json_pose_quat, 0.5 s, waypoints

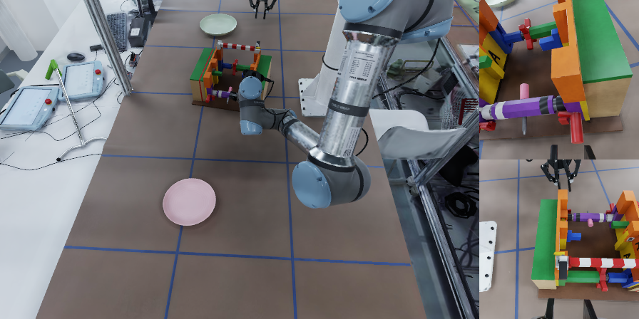R 337 -228 292, 8 51 -85, 98 -18 -1, 35. L 400 156 112, 9 -60 -80, -96 17 -24, 31. Camera 377 1112 1026, 3 -58 -82, -100 -4 0
{"right": {"position": [0.337, -0.228, 0.292], "rotation": [0.177, -0.739, -0.617, -0.205], "gripper": 0.035}, "left": {"position": [0.400, 0.156, 0.112], "rotation": [0.154, 0.582, -0.748, 0.279], "gripper": 0.031}}

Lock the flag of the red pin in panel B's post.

{"right": {"gripper": 0.034}, "left": {"position": [0.389, 0.151, 0.102], "rotation": [0.157, 0.583, -0.747, 0.277], "gripper": 0.032}}
